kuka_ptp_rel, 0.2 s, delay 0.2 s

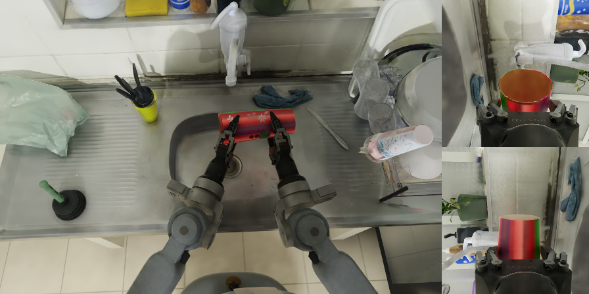R joints -79 70 1 124 95 23 19, 504 -90 208, 98 17 -8, -8 -1 -100, 73. L joints 79 -73 -4 -122 -100 -11 -19, 495 0 208, 91 -40 -9, 10 0 100, 82. Camera 100 56 955, 41 -1 -91, -4 -100 0

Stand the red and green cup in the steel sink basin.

R: GRIP(101.7)
L: GRIP(73.8)
